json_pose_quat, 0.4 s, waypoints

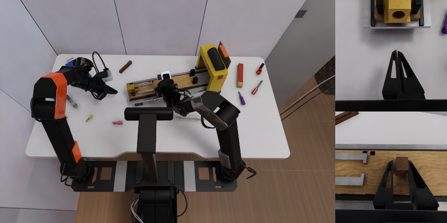R 398 -37 80, 87 21 -45, 24 -97 0, 20. L 347 193 74, 14 -68 -72, -97 -23 3, 1. Camera -178 -37 896, 46 -2 -89, -1 -100 2
{"right": {"position": [0.398, -0.037, 0.080], "rotation": [0.061, -0.847, -0.103, -0.519], "gripper": 0.020}, "left": {"position": [0.347, 0.193, 0.074], "rotation": [0.242, 0.731, -0.570, 0.287], "gripper": 0.001}}

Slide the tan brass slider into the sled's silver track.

{"right": {"position": [0.399, -0.038, 0.080], "rotation": [0.061, -0.845, -0.103, -0.521], "gripper": 0.000}, "left": {"position": [0.347, 0.193, 0.075], "rotation": [0.242, 0.732, -0.569, 0.287], "gripper": 0.002}}
